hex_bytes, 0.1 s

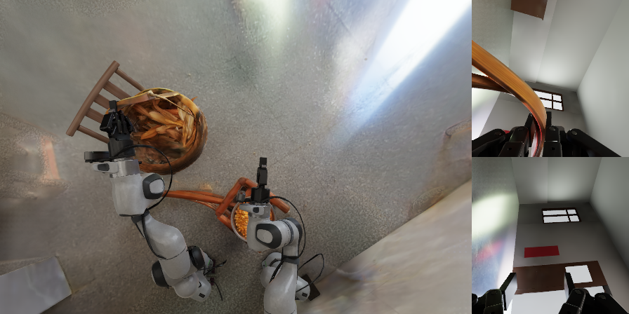R 84 1006 105, 8 -11 99, 3 -99 -12, 60. L -398 765 253, -14 -13 98, -21 -97 -15, 15. Camera 1722, -2 99 11, 100 2 0

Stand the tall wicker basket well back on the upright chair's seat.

80080080080080080052B8257FB8077FF80C7FDFF6
